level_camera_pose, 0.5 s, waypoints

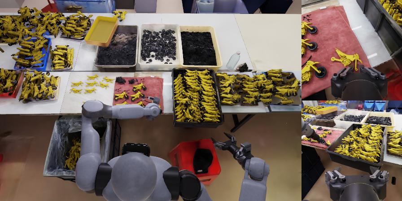R 421 1068 365, -28 59 75, 94 1 34, 90. L 68 1260 637, 17 87 47, 94 0 -35, 17. Camera 1274, 1 87 49, 100 -1 0
R605767341472559575594501534090 L517815409517587547594500465017

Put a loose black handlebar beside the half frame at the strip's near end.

L515802405517587547594500465025
